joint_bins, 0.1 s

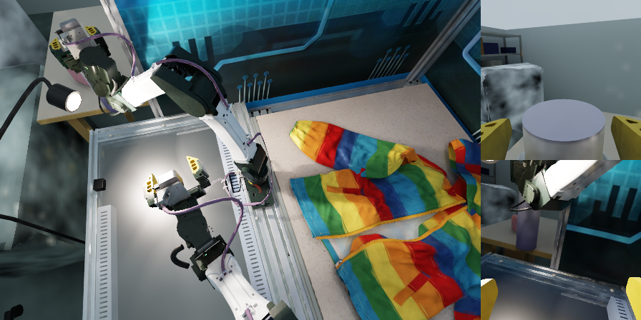R joints 112 134 87 53 12 -13, -229 300 179, -20 97 10, 97 18 19, 93. L joints 148 119 80 55 32 -10, -425 711 285, -36 90 24, 93 37 1, 75. Camera -129 -4 749, 11 45 -89, 97 -24 0

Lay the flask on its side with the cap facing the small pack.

128 128 128 128 128 128 255 128 128 128 128 127 128 164
